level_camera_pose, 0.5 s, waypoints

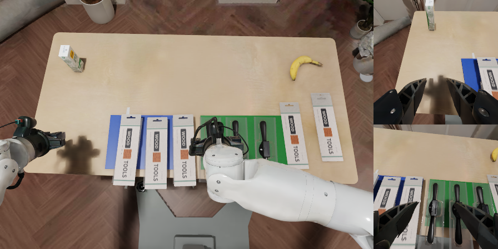R 72 714 165, 0 86 50, 100 -3 5, 79. L -427 714 187, 1 86 50, 100 0 -1, 42. Camera 854, -1 96 29, 100 1 0
R518678291500586550600497505079 L393679297501586550600500499042

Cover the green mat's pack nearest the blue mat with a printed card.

R566691298500586550600499503079
